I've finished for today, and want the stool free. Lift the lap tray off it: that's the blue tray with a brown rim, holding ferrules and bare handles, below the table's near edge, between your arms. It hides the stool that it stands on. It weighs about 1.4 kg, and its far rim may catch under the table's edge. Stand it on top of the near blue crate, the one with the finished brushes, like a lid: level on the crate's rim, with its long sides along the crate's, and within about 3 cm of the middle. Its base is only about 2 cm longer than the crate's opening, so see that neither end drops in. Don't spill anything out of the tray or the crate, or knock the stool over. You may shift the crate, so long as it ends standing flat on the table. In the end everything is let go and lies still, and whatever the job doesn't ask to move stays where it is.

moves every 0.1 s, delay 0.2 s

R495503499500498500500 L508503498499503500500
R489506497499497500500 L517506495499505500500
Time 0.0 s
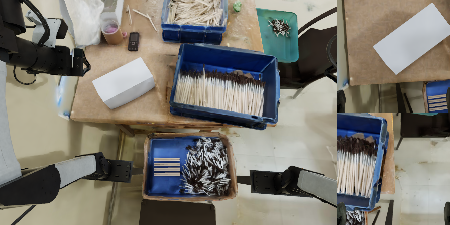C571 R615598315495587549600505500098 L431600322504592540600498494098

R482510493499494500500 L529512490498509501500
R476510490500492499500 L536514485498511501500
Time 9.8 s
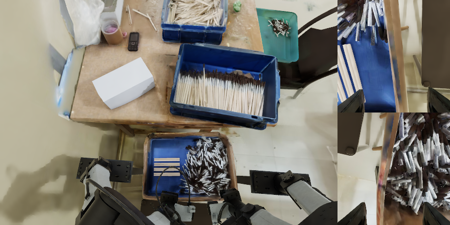C571 R554707230486598513475483595057 L496707222510598519491520402061

R491520501497500504500 L507521502498500496500
R492517501498500504500 L505519505
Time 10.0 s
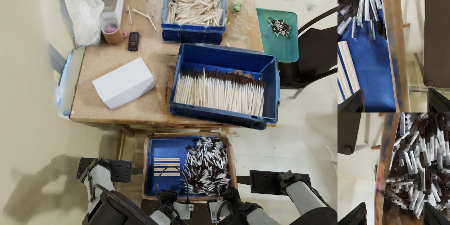C571 R554710231485598513475484595057 L496710223509598519491520402061

R491512498497499504500 L506514504
R490509497497499505500 L506511504
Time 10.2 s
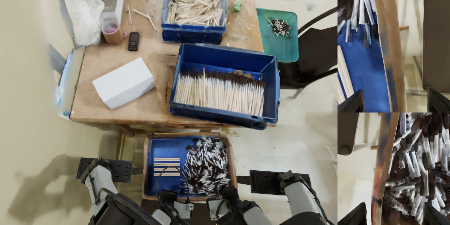C571 R555714232486598514475483595057 L496714223510598519492520402061

R491508497497499504500 L506509503
R493509499498500503500 L505509503
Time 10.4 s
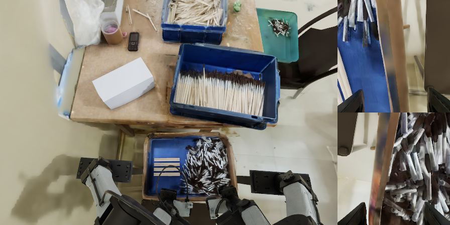C571 R554716232485598513475483595057 L496716224510598519492520402061

R494509500 L505509503
R495508500 L505509504
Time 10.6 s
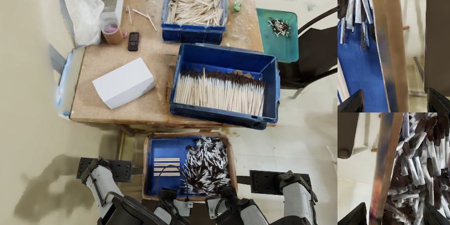C571 R554717232484598512475484596057 L496717224511598518492519402061

R495506500 L505507503
R496504499 L506505502
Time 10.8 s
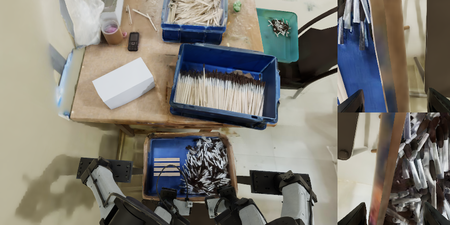C571 R553719232484598512475484596057 L496719224511598518492519402061

R496502499499499502460 L506502501499500499460
R497501500499499501460 L506501501499500499460
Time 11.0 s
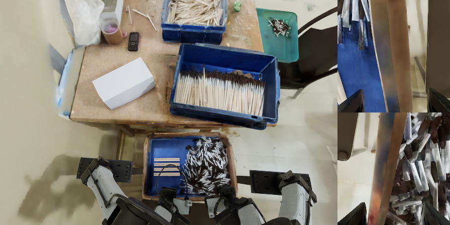C571 R553720232483598512476484596057 L496720225510598519492519402061

R498500500499499501462 L506501501499500499460
R499500501499499500482 L506501501499500499479
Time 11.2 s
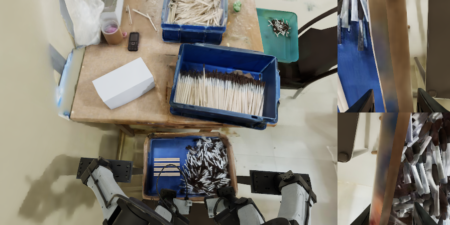C571 R553720232483598512476484596027 L496720225511598519492519402032

R499500500499501501490 L506500502500499498487
R498500499498503501490 L507499503500497497488
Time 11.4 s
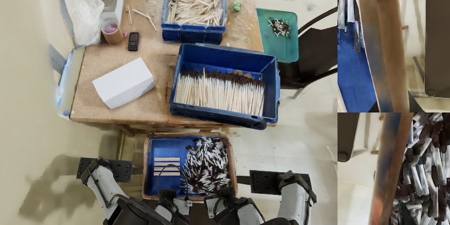C571 R552720232482598512473484595011 L496721224510598517489518402014

R498500500498503501490 L506499503500497497488
R499500500498503501490 L506500503500497498490
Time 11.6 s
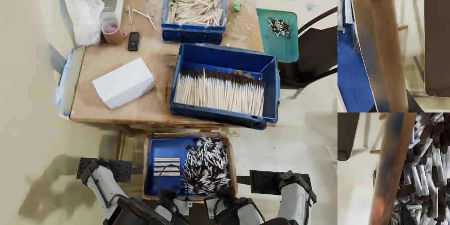C571 R552720232483598512472483595011 L496721224510598517488518402014

R499500500498503501490 L505500504501497498490
R499500500498503501490 L505499504501497498490
R498500500498503501490 L506499504501497498490
R498500500498503501490 L506500504500497498490
R498500499498503501490 L506499503500497498490
R498500499498503501490 L506499503500497498490
R498500500498503501490 L506500504500497498490
R499500500498503501490 L506499503500497498490
R499500500498503501490 L506500503500497498490
R498500500498503501490 L506499504501497498490
R497500499498503501490 L506499504500497498490
R498500499498503501490 L506499504500497498490
R498500500498503501490 L506499503500497498490
R499500500498503501490 L506500503500497498490
R499500500498503501490 L506500504500497498490
R498500499498503501490 L506500503500497498490
R497500499498503501490 L506499504501497498490
R498500499498503501490 L505499504501497498490
R499500500498503501490 L506499504501497498490
R499500500498503501490 L506499503500497498490
R498500500498503501490 L507499503500497497490
R497500499498503501490 L507499503500497497490
R498500499498503501490 L506500503500497498490
R499500500498503501490 L505500504501497498490
R499498505502502502490 L505497508504498498490
R498495509507501503490 L505495511508499498490
R496493512511500504490 L505493514511499497490
R495491517515500504490 L505491518515500497490
R491481513513501506490 L502481517514501497490
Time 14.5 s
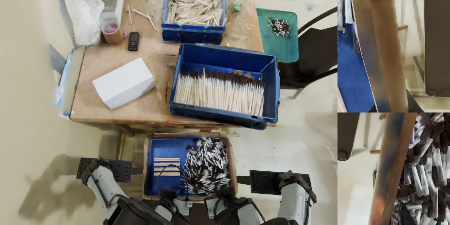C571 R552720232483598512472483594011 L496721224510598517489518402014

R487472508512502507490 L498471516514503496490
R483461500511504507490 L495461513513505496490
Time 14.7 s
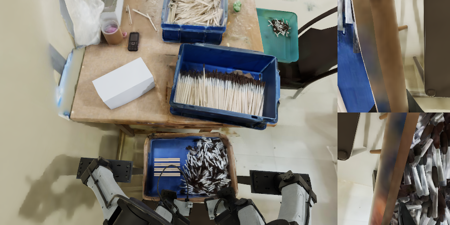C571 R553720232483598513471483594011 L496721223510598517488518402014

R479454493511506508490 L491453510513507497490
R481443495511506507490 L491442511513507496490
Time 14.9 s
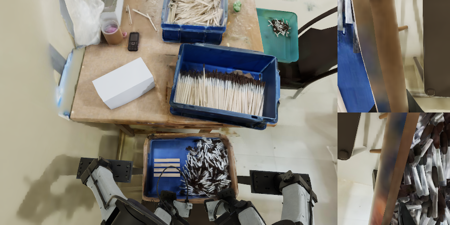C571 R552718230483598514472482594011 L495719222511598517488519403014

R484434500511506507490 L493434513513506496490
R489425509512504506490 L502423515513504495490
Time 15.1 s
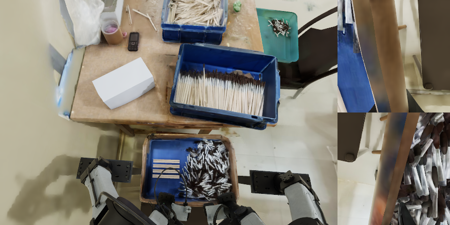C571 R550712226484598514475482595011 L493713220511598517485518403014

R492422515512502506490 L510418514512502493490
R494422518512502506490 L510417517512502493490
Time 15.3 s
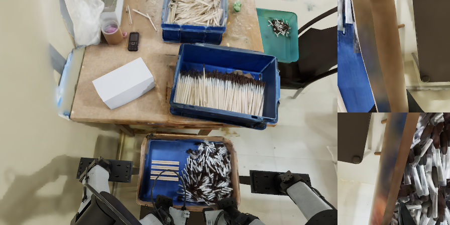C571 R549703223484598514477483596011 L492704219512598516482518403014

R494421519512501506490 L510417518512501493490
R493420519512501506490 L508416519512502493490
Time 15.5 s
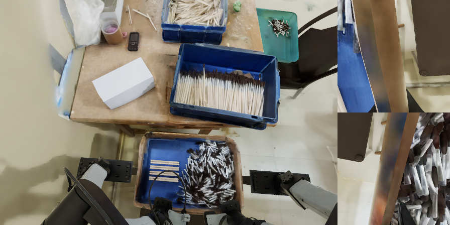C571 R548693223483598514478483596011 L491693218512598516482518403014

R493419519512501507490 L508415520512502493490
R494418519512501507490 L507414520512501493490
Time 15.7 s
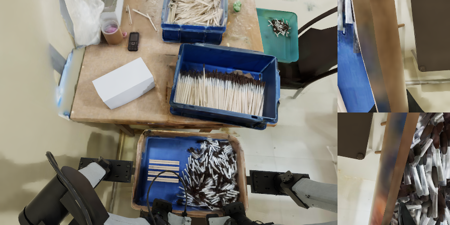C571 R548683223483598513478483596011 L491683218512598516482518403014

R495417520512501507490 L507414521512501493490
R495417521511501507490 L506413522512501493490
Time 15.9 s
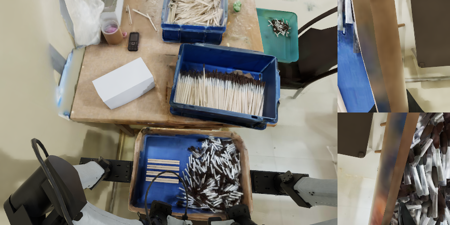C571 R548672222483598514478483596011 L491672218512598516482518403014

R496416522511501507490 L505412524512501492490
R496416526511501507490 L505413528512501492490
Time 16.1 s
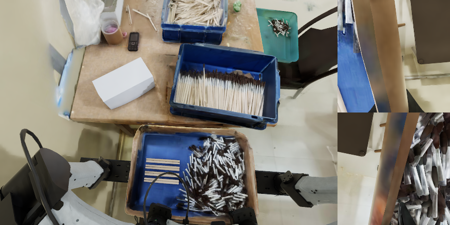C571 R548662222483598514478483596011 L491662218511598516481518403014

R496438526511501506490 L505434528512501492490
R496438529511501506490 L505435531512501492490
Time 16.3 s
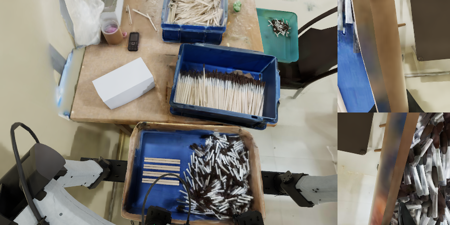C571 R548651222483598514478483596011 L491651218511598516481518403014

R498439541511502507490 L506435543512500492490
R500430553511503507490 L507427555511500492490
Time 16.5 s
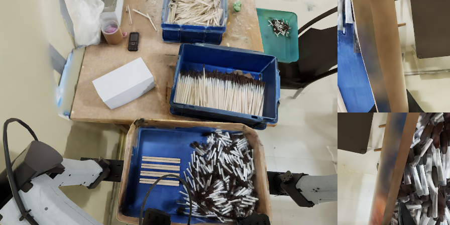C571 R548643222483598514478483596011 L491643218511598516481518403014

R500445550511503507490 L507442552511500492490
R502462552510503506490 L506460556511500493490
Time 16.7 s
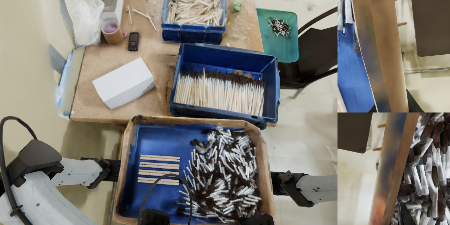C571 R548636224483598514478482596011 L491635220511598516482518403014

R503477553510502505490 L504475557511500494490
R504481557509502505490 L503480561511500495490
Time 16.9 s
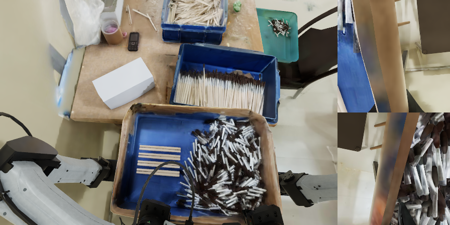C571 R548629230483597515479482596011 L491629226511598517481519404014

R501484559509502506490 L506482563510500493490
R498486559509503508490 L508484561509499492490
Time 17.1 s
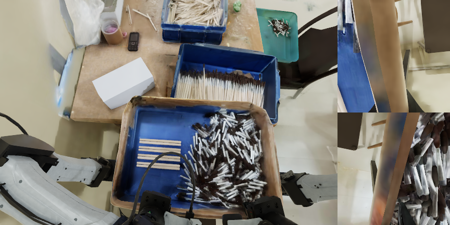C571 R549627236483597516479481596011 L492627232510598517481519404014

R496486555508503509490 L509485557508499492490
R497485554508503509490 L511484556508499491490
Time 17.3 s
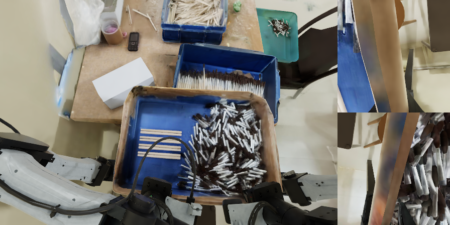C571 R549626244483597516479480596011 L492626240510598518481520404014

R498485554508503509490 L512483556508499491490
R499484554509504509490 L512483556509500491490
